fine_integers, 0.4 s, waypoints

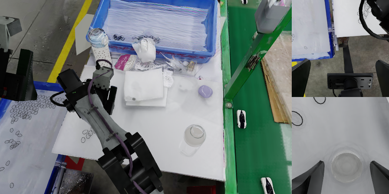R 427 166 19, 64 -10 -76, -12 -99 3, 61. L 269 274 319, 47 -1 -88, 0 -100 1, 87. Camera 91 -73 728, 49 12 -87, 23 -97 0
42656,16613,1891,28797,-1658,10638,6094,26922,27425,31941,30364,59,7540,8700

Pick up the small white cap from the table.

42729,16698,1845,28861,-1743,10836,5972,26912,27421,31961,30360,52,7549,8700
